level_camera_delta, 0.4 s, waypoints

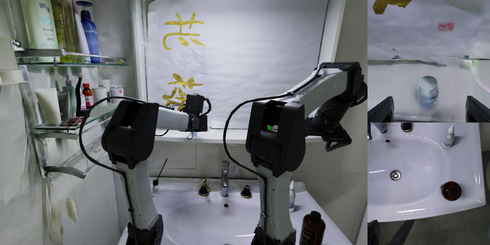R 388 246 570, 5 89 46, 99 1 -13, 98. L 43 249 842, 7 28 96, 100 -2 -7, 65. Camera 665, 0 28 96, 100 1 0

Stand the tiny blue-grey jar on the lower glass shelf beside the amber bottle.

R500500500500500500500 L506506517502504499499
